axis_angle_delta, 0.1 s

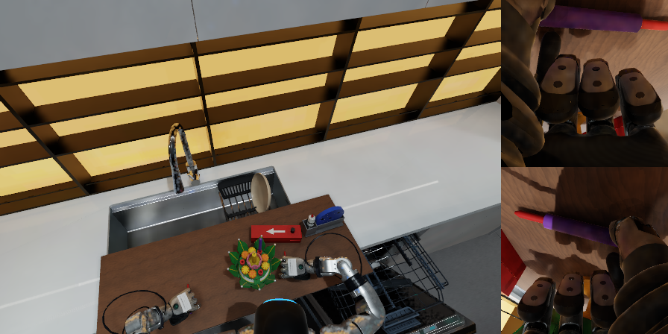R 247 -68 29, 7 12 -99, 4 -99 -12, 20, tips 13 -89 143, 11 -120 141, 12 -90 92, 28 -90 92, 44 -95 87. L 126 281 27, 7 5 -100, 50 -87 0, 20, tips -7 96 134, -8 128 134, 0 97 84, 14 99 85, 28 102 82. Camera -56 61 1038, 63 1 -78, 1 -100 -1

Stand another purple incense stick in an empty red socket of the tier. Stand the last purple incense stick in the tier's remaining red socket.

right position: 0.0 0.2 -1.1; rotation: -0.94 0.15 0.31 0.9; gripper: 1.4; thumb: 0.0 -0.1 -0.1; index: 0.0 0.2 -0.1; middle: 0.0 0.0 0.0
left position: 0.0 0.0 -1.0; rotation: 0.17 0.15 0.97 0.5; gripper: 1.3; thumb: 0.1 0.2 -0.1; index: 0.1 -0.3 -0.1
